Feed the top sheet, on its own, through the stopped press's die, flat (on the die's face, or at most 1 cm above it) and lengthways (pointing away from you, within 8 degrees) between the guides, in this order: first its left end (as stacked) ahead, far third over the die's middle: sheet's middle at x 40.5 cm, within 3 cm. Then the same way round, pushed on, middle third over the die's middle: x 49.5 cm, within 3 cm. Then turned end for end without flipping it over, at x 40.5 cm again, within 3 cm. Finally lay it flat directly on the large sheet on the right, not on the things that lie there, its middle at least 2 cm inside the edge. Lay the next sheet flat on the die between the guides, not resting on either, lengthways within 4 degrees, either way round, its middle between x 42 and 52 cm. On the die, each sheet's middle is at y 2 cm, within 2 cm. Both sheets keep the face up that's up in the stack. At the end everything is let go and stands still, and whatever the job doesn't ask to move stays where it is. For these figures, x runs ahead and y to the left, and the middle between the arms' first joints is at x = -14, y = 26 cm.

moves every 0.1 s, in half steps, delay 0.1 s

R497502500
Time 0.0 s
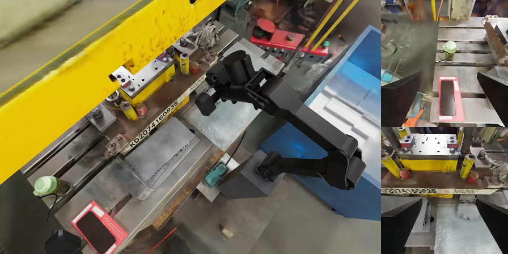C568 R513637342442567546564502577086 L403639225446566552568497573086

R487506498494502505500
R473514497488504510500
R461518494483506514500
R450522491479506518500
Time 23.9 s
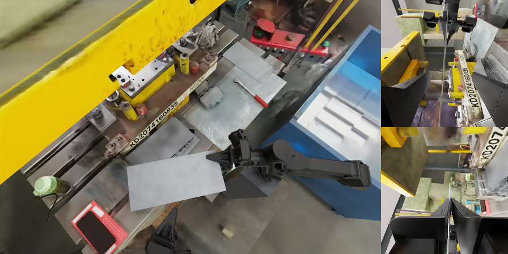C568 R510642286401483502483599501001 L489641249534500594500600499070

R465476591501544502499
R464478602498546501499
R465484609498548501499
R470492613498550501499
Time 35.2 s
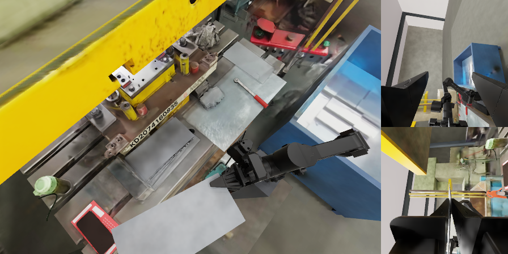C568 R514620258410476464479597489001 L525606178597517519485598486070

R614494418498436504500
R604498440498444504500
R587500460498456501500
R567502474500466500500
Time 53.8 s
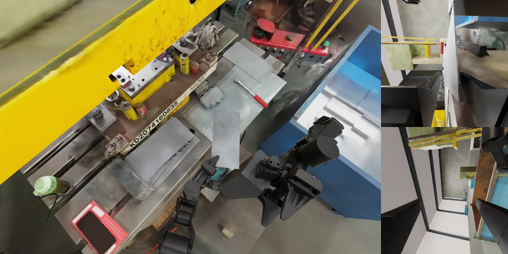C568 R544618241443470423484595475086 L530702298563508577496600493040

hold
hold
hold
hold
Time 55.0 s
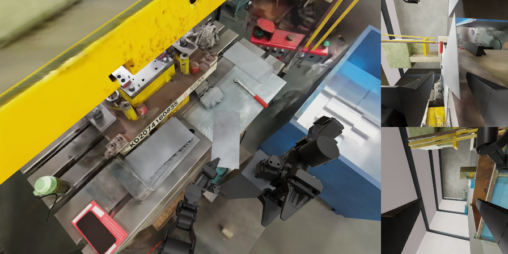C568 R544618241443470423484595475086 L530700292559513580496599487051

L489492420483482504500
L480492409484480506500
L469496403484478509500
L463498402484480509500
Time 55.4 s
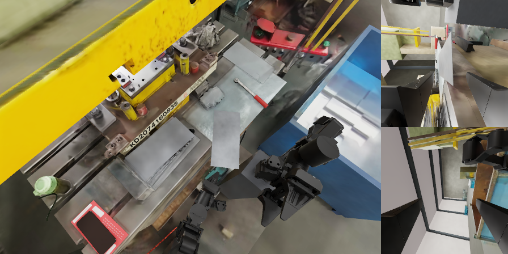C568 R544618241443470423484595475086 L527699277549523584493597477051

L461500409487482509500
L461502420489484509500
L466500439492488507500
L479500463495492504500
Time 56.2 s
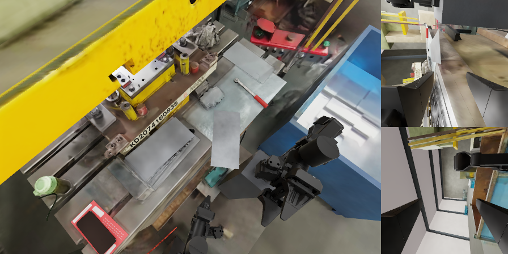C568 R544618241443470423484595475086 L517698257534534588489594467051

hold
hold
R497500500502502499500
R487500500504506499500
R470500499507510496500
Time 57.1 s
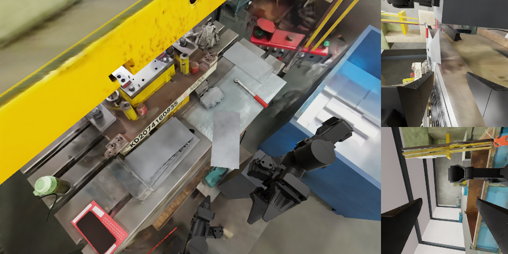C568 R534619241432481429488598485086 L517698257534534588489594467051

R399520518518530482500
R386526530519532479500
R379534543519534476500
R375544557518534474500
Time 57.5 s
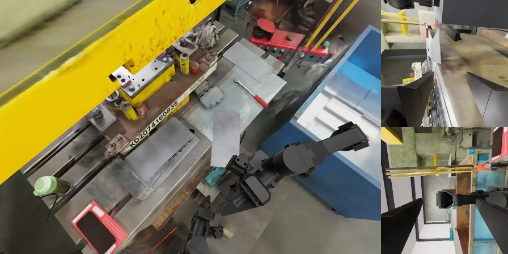C568 R513624246417500444501600499086 L517698257534534588489594467051

R373554570518534472500
R376560586515534471500
R382570596514534470500
R391580607514532470500
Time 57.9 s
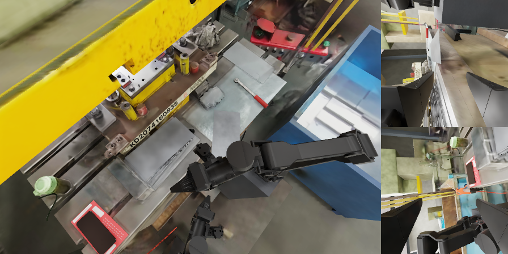C568 R488636261409524466523597507086 L517698257534534588489594467051

R405586613511530470500
R419590617508530472500
R434590617506528474500
R448588611505524475500
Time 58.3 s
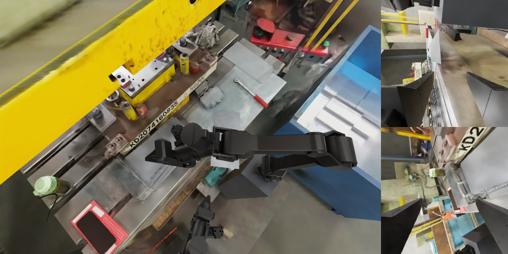C568 R471653284411544487544590506086 L517698257534534588489594467051

R461582602502520477500
R473574589501518480500
R483562572501514483500
R489544554501510489500
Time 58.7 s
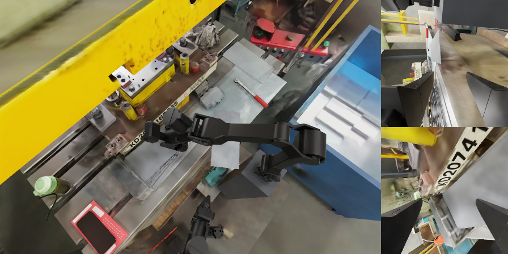C568 R465669304418557500557582501086 L517698257534534588489594467051

R495528531500506494500
R498512513
hold
hold
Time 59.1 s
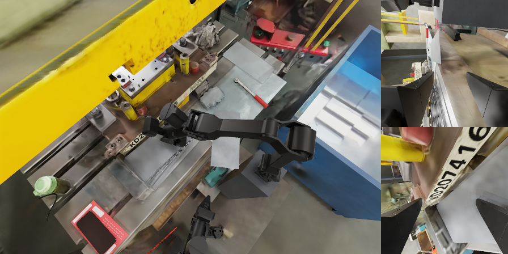C568 R464674309420560503560580499086 L517698257534534588489594467051

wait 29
R499510498
R497524497
R499526496
R500520497
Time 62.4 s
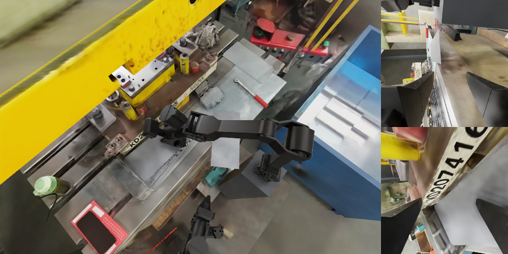C568 R464677309420560503560580499086 L517698257534534588489594467051

R503516497499498498500
R503514495
R512512487499498498500
R523512480500496497500
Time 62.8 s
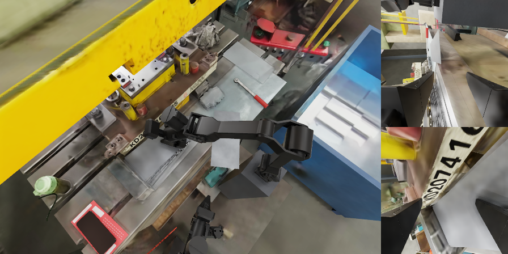C568 R464678309419559503559581500085 L517698257534534588489594467051

R524510476
R526508478500496497500
R526510478
R524510479499496498500
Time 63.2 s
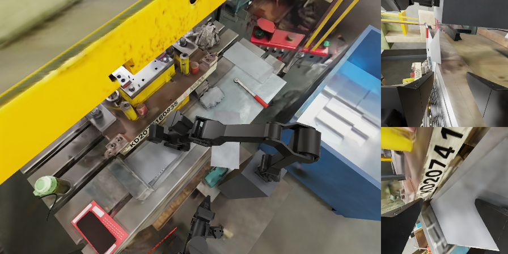C568 R468678305419559501559581501084 L517698257534534588489594467051

R520510480499496498500
R521510482499496496500
R518510482499496496500
R517508483
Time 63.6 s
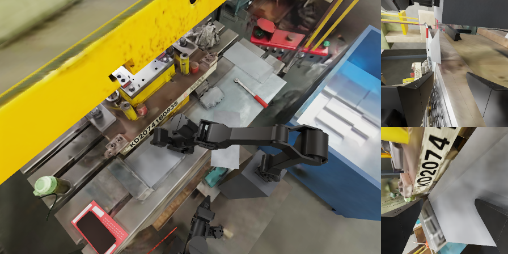C568 R471678302419559500559581502084 L517698257534534588489594467051

R517510486499496498500
R515510487
R514508488
R509498492
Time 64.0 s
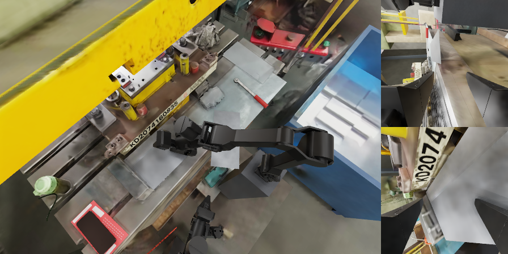C568 R474678299419559498559581504084 L517698257534534588489594467051

R508490493
R507480496
R504472499
R501478502
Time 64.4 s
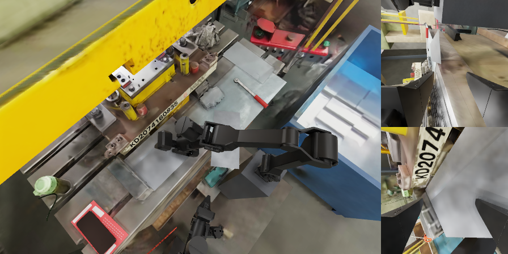C568 R476676298420561497560580503084 L517698257534534588489594467051

R501492502
hold
hold
hold
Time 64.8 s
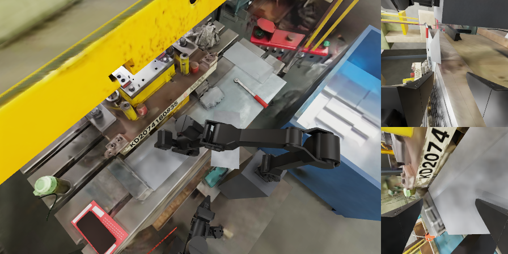C568 R476674298420560497560580503084 L517698257534534588489594467051

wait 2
R503496497
R509486492501498504500
R518470484501498510500
R529460478499498514500
R539450472500498518500
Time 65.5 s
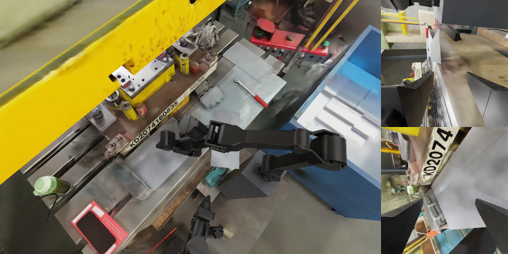C568 R478670296418557497557582504084 L517698257534534588489594467051

R548446467501498523500
R554444464501498526500
R561444463499498527500
R567450464498496528500
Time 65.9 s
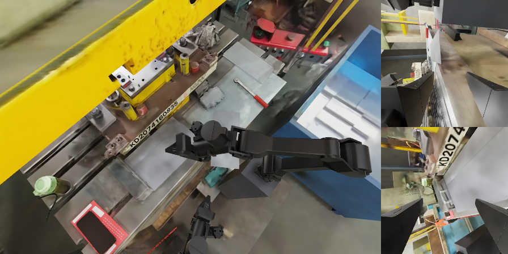C568 R488659289410543495542590505084 L517698257534534588489594467051

R568456465499496530500
R566464467498496531500
R562470468496494530500
R559478473495494528500
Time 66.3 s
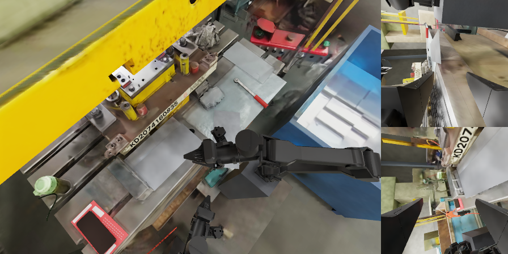C568 R500650282403523492522597505084 L517698257534534588489594467051

R554484477497494527500
R546490479497496524500
R538494483496496520500
R531496487496496517500
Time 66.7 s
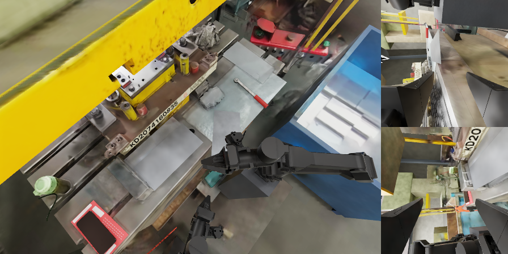C568 R511647277401503488502600503084 L517698257534534588489594467051

R520498493498498513500
R512500495498498507500
R504500499
hold
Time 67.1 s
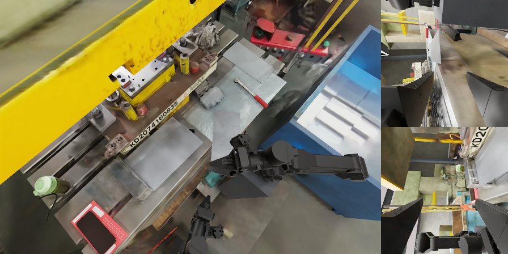C568 R514646276401495487495600501084 L517698257534534588489594467051

hold
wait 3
L492498509500496500500
L472492538501486502500
L444482570503472503500
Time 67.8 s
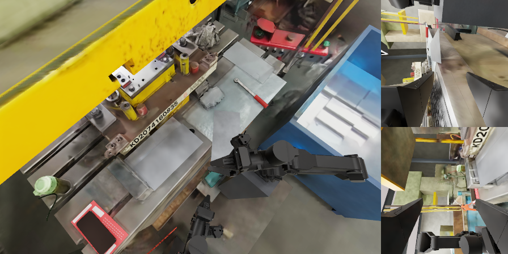C568 R514646276401495487495600501084 L516698259532534588490594467051

L415470591501460504500
L392460598501454504500
L381452592501454504500
L384448576501458504500
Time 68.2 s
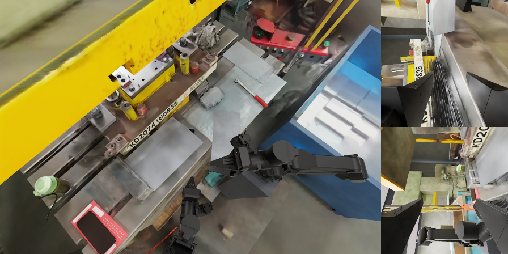C568 R514646276401495487495600501084 L498692276506534594496594466051

L399454555500464506500
L435470532500478503500
L472488511500492503500
L494496502
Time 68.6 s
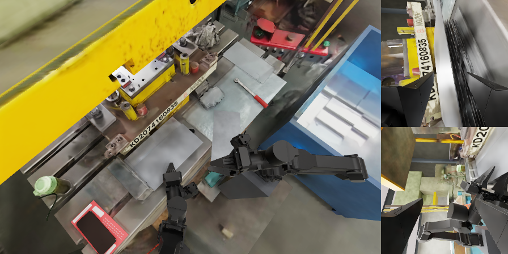C568 R514646276401495487495600501084 L480685286485534593501594466051

hold
hold
hold
L498498501502500499460
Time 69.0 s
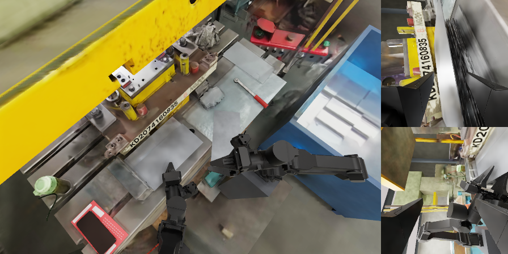C568 R514646276401495487495600501084 L480685286485534593500594466051

L500500500502500499460
L503500500502500499462
L500502500500500500484
L500502500500500500494
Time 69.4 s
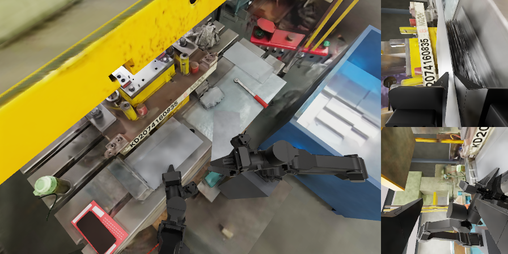C568 R514646276401495487495600501084 L480683286486532594501595468005

L500502500500500500495
L500504500498500501495
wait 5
L500498500503500500495
L503490503510500499495
L504478505518500500495
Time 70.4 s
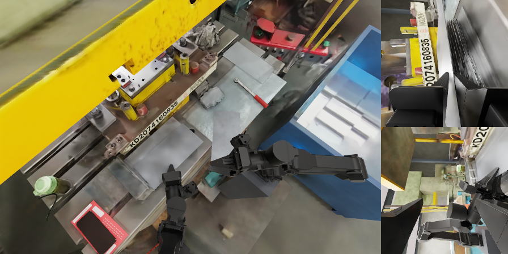C568 R514646276401495487495600501084 L480683286486531594501595469005

L505466503527500498495
L504456502533502498500
L504452499534502497500
L503452495531500497500
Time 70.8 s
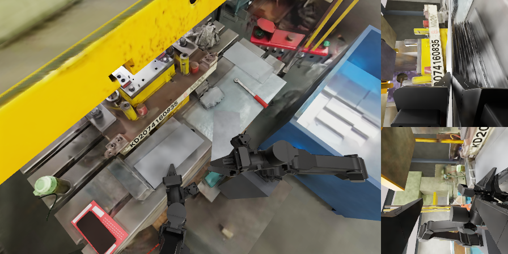C568 R514646276401495487495600501084 L481679287486516598501599484001

L503458495526500496500
L502468496519500497500
L500480497511500498500
L502486499507500499500
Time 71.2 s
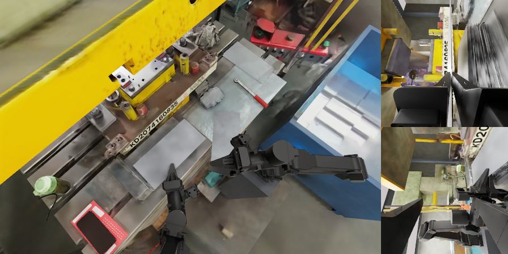C568 R514646276401495487495600501084 L482673285487503599502600497001

L500488500
L500488503
L498486501
L500486500
L500490500
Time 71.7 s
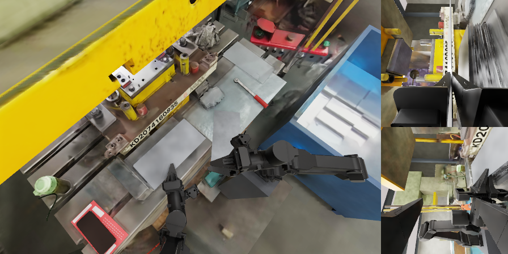C568 R514646276401495487495600501084 L482673285487502599502600498001

L500494500
L498496501
hold
hold
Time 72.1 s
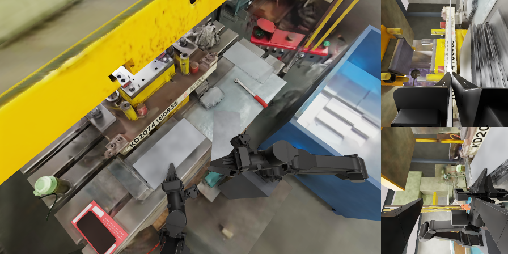C568 R514646276401495487495600501084 L482672285487501599502600499001

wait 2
L500496500
L502484496500504500500
L501470492500508500500
L503458485500512500500
L505448478498516501500
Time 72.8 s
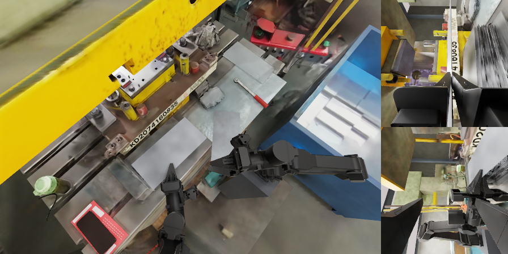C568 R514646276401495487495600501084 L482668284490501600502600499001

L504440470500518503500
L504438462500520503500
L505440451501522502500
L507444441501524502500
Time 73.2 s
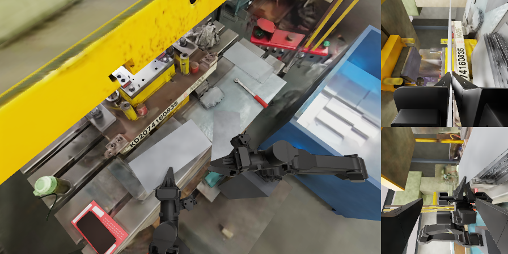C568 R514646276401495487495600501084 L483654277505501600501600499001

L509450434498524501500
L512458431498524501500
L514468430498524501500
L514478430500522503500
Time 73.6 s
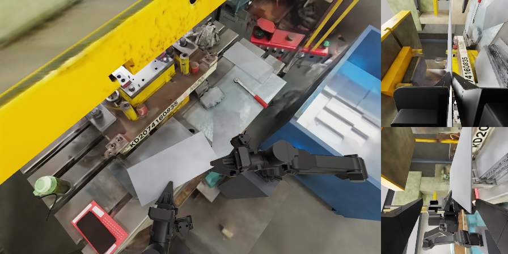C568 R514646276401495487495600501084 L485646266520501598501600499001

L515484434500520503500
L513490441500516500500
L514494451500514500500
L510498465500510500500
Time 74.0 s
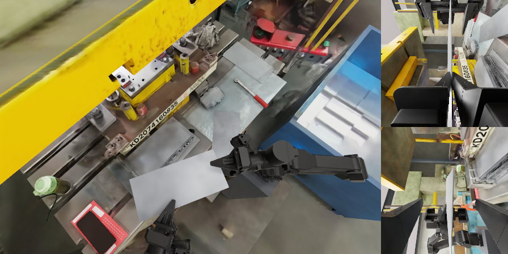C568 R514646276401495487495600501084 L488642252533501594501600499001

L506500479500506500500
L502500490
hold
hold
